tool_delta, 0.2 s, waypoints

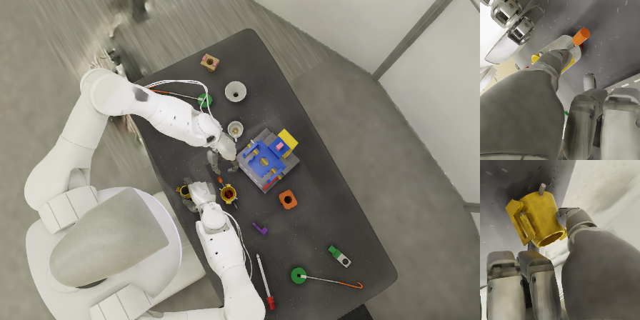R -211 1281 83, -49 86 9, -18 0 -98, 38, tips -50 -75 197, -48 -121 196, -23 -77 97, -4 -81 91, 15 -88 82. L -65 1240 157, -16 81 -56, 91 34 23, 31, tips -45 78 197, -43 116 196, -21 75 100, -1 76 94, 18 83 84. Camera 1322, 0 99 16, 100 0 0

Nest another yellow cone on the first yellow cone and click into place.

R487499463500491503462i500500500 L500500500500500500503t500501500i500500500
